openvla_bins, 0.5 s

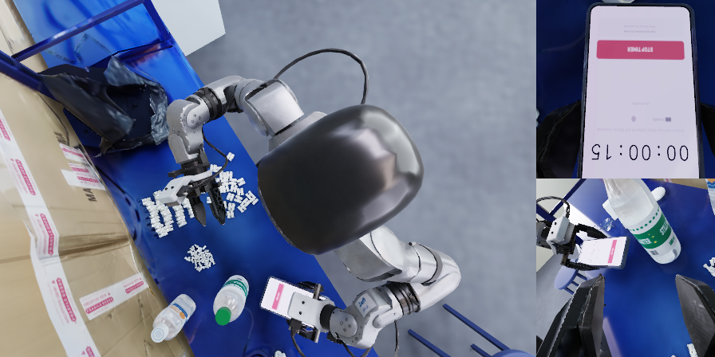R -120 89 545, 28 95 15, -81 15 57, 49. L 66 304 621, -58 12 81, 33 -87 36, 79. Camera 732, 0 -15 -99

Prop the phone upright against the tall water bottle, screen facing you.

139 141 126 125 133 115 152 127 119 121 102 148 192 120
